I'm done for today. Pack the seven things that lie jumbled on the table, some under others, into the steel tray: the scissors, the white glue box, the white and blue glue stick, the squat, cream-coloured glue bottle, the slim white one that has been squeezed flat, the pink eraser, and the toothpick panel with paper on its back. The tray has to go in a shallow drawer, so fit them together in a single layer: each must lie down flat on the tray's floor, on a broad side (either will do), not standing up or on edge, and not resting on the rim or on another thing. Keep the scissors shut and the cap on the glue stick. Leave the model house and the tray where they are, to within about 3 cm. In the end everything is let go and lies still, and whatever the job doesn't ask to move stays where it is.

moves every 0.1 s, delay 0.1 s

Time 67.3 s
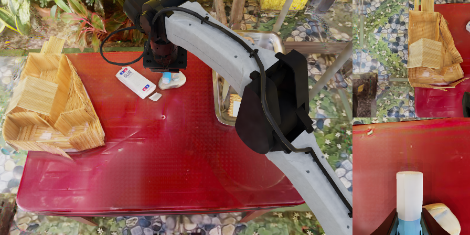C563 R498642354501596528600500496021 L414568305497588547600501505098

R500499500500500500490
R500499500500500500490
R500492501
R500487501502500501490
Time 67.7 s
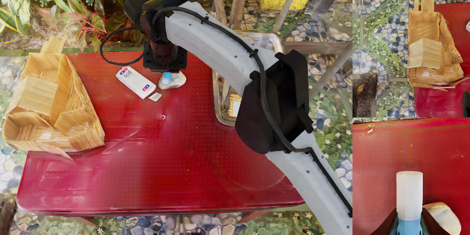C563 R498642353501596527600501496021 L414568305497588547600501505098

R500477501503500502490
R501470500504500502490
R505456501505500503490
R509446501505501503490
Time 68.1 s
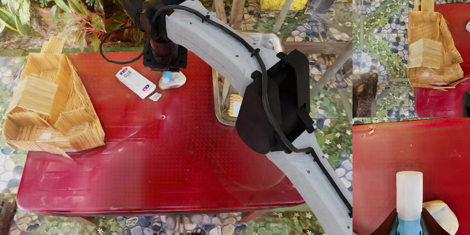C563 R498640353500596528600501496021 L414568305497588547600501505098

R525452498501501500490
R539464497497502497490
R560478494496502496490
R576487494497502496490
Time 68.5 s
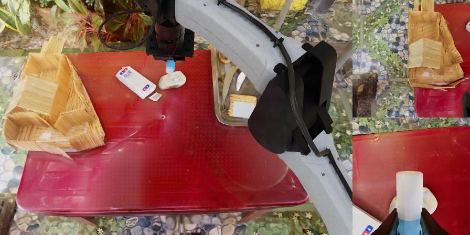C563 R505629351501596527600500494021 L414568305497588547600501505098

R586489494499502498490
R581483503505501502490
R575487507507500503490
R571494505506499502490
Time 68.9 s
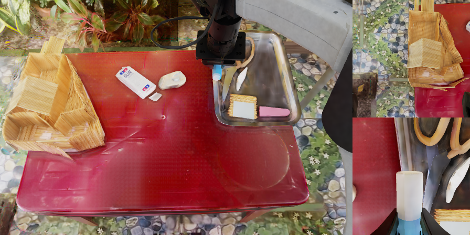C563 R536628346508598520599495488021 L414568305497588547600501505098

R558502505505498501490
R548508504505497501490
R532507505505496501490
R520503505505496501490
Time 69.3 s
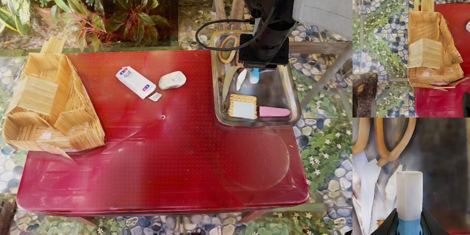C563 R556633345509598519599494485021 L414568305497588547600501505098

R509496508505496502490
R504493507505497502490
R502491505504498501490
R502492503504499501490
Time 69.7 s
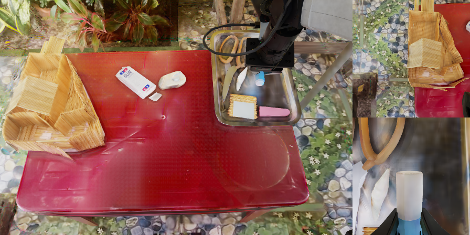C563 R557634346507597521599495488021 L414568305497588547600501505098

R503492503503499501490
R503492503503499501490
R503493502
R502496501
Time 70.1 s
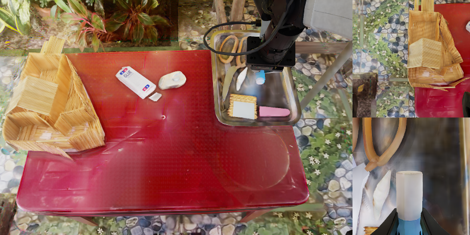C563 R557632346507597523599496489021 L414568305497588547600501505098

hold
hold
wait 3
R501511501
R501521502
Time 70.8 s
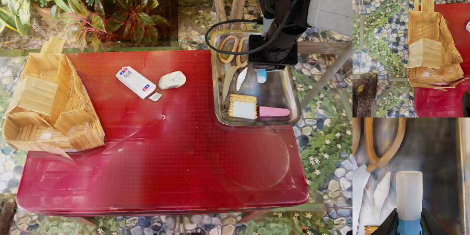C563 R557631347506597524599497489021 L414568305497588547600501505098

R501527502
R500531503
R499529503
R499528503
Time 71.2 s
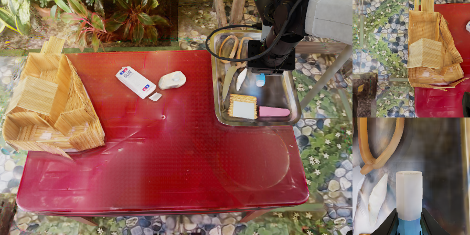C563 R557637347506596526599497489021 L414568305497588547600501505098

R500523502
R500520501
R500518500
R500517499
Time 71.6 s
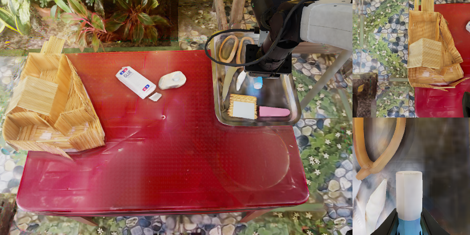C563 R557639347505596527599497489021 L414568305497588547600501505098

R501516498497501499490
R501516498497501499490
R501516497497501499490
R501513497497501499490
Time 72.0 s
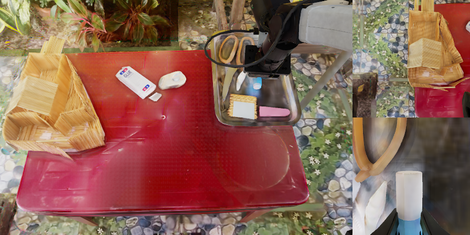C563 R557641348506596526599497489021 L414568305497588547600501505098

R501507498
hold
hold
R500501500499501499514
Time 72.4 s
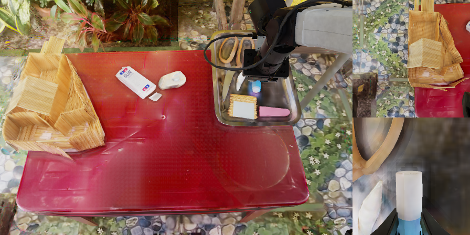C563 R557643347506597525599497489021 L414568305497588547600501505098

R500501500499501499507
hold
R501496502
R501496501
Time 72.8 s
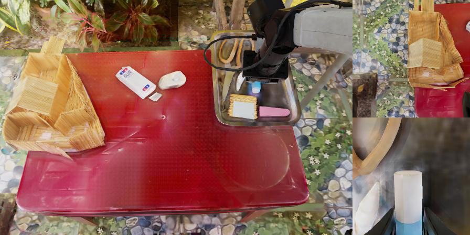C563 R558644347507597523599496488028 L414568305497588547600501505098

R500497501
R500498501
R501493500
R501487501
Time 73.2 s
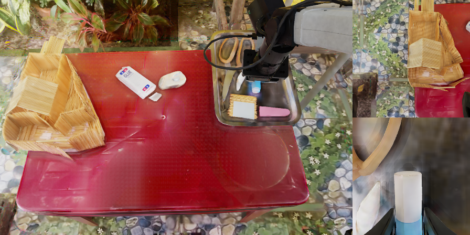C563 R558643347507597523599496488028 L414568305497588547600501505098

R500477500
R500466500
R496459499501498501500
R492454498501496501500
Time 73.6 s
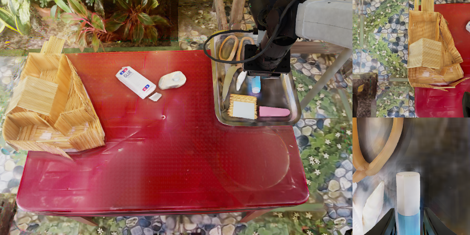C563 R557638348507597522599495488028 L414568305497588547600501505098

R480457496501492501500
R468463494501487501500
R449475491499480502509
R437484489498475502509
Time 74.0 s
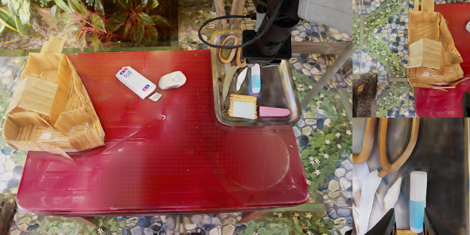C563 R550628349505597524600495496031 L414568305497588547600501505098

R426491491498471503514
R422501490496469502510
R420507489495468502515
R420506488496467502510
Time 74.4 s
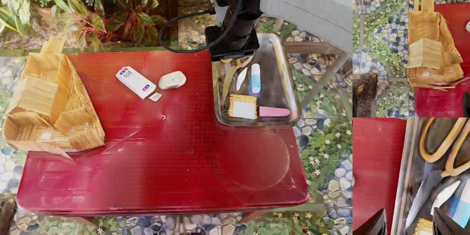C563 R529625348498597525598496521048 L414568305497588547600501505098

R421503488497467503514
R421501488498467503510
R425504488499468503505
R429509486500469503500
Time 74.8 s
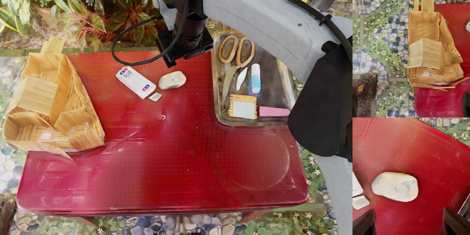C563 R499625348486596525585498553064 L414568305497588547600501505098

R442516484500473503500
R452519485501476503500
R467517488501482503500
R473512493502486504500
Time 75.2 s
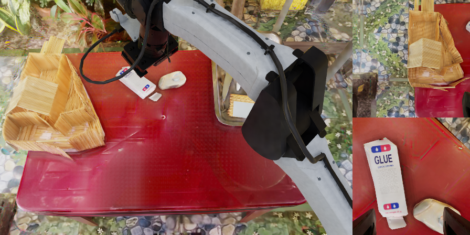C563 R485629345480595523572498569064 L414568305497588547600501505098

R480506497502490504500
R485505497501493504500
R488506496500495503500
R488506495499495502500
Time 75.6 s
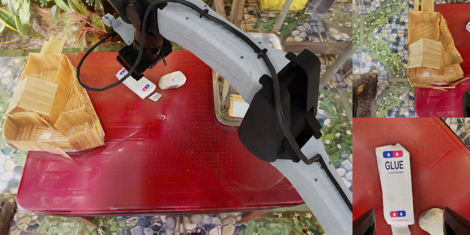C563 R482631345478595524568498573064 L414568305497588547600501505098

R489503495500495503500
R489502495500496503500
R491503494499496502500
R492493497501497503500
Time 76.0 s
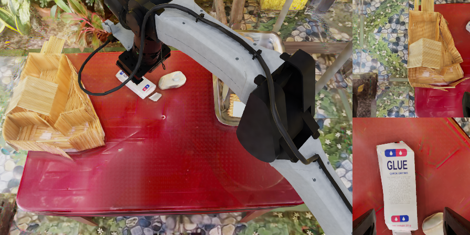C563 R480634344477595521566499575064 L414568305497588547600501505098

R494490501502499503500
R498492502
R500493502
R501494501
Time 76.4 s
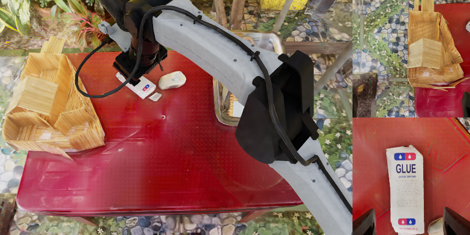C563 R479633344475594522565500576064 L414568305497588547600501505098

R501494501
R501494501
R501494501
R501494501
R501495501
R501495500
R501496500
R502498500
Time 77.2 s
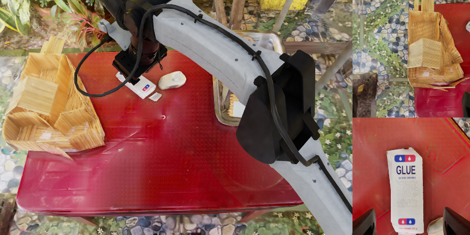C563 R478632344474594523565499576064 L414568305497588547600501505098

R502501500
R502503500
R502504500
R502504500
R502503500
R502504500
R501503500
R501503500
R499509499
R497515498
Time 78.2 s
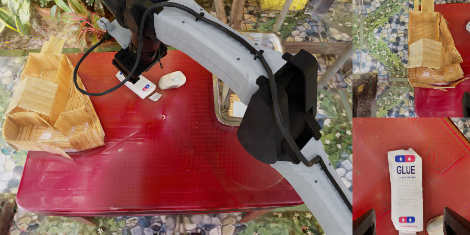C563 R479631344474594523565500576064 L414568305497588547600501505098

R497522498498500498500
R495522500498499498500
R493523501498499499500
R496536498496499497500
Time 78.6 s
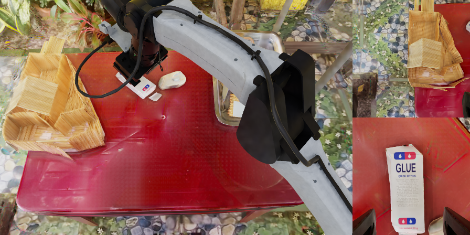C563 R478632345474594523565500576064 L414568305497588547600501505098

R500544494495499495500
R500541495495499495500
R499535496496499496500
R497530498497499497500
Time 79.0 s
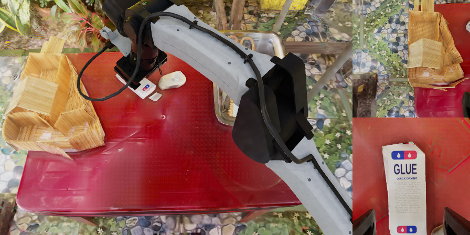C563 R478639344477595520565500576064 L414568305497588547600501505098

R498525497498499498500
R498521497
R498519497
R497512499
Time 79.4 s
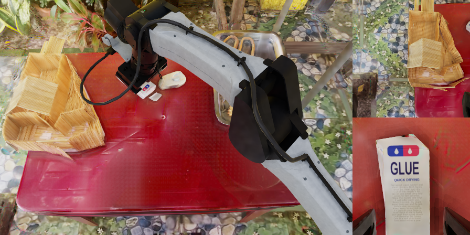C563 R479643343478596518565500576064 L414568305497588547600501505098

R495509500
R496509500
R497509499
R497509498
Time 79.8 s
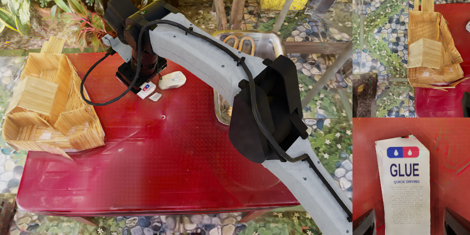C563 R478643344477595519565500576064 L414568305497588547600501505098

R499510497
R500510497
R500508498
R501506499
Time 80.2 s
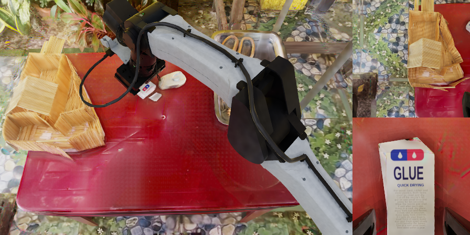C563 R478645343478596519565500576064 L414568305497588547600501505098

R501504499
hold
R500496500
R500496500
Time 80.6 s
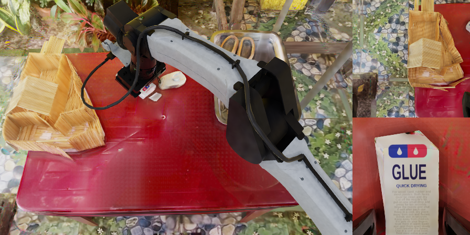C563 R478647343478596518565500576064 L414568305497588547600501505098

R500496500
R500496500
R500496500
R500496500
R500497500
R500497500
R500497500500500500495
R500497500500500500495
R500497500500500500490
R500497501500500500490
R499496501500500500490
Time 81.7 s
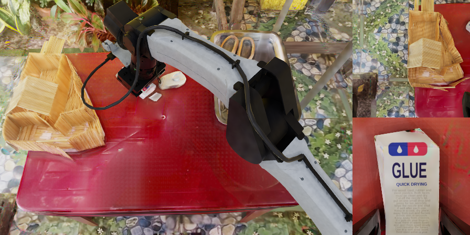C563 R478646343479596517565500576052 L414568305497588547600501505098

R499498501501500500490
R501504500500500499490
R503510498498500498490
R502507498499500499490
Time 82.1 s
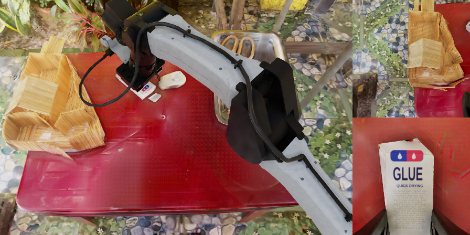C563 R478644344478596519565500576038 L414568305497588547600501505098

R501507498499500499490
R501507498499500499490
R501507498499500499495
R501507498499500499495
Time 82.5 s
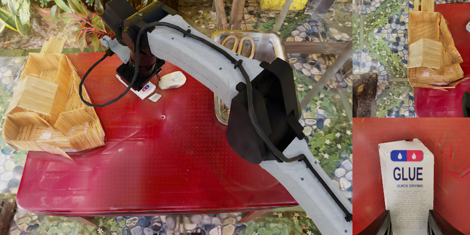C563 R478644344478596519565500576036 L414568305497588547600501505098

R501501499499500500495
R501495499500500500505
R501483499501500501500
R501470499502500502500
R505458500503501503500
R510445501503502504500
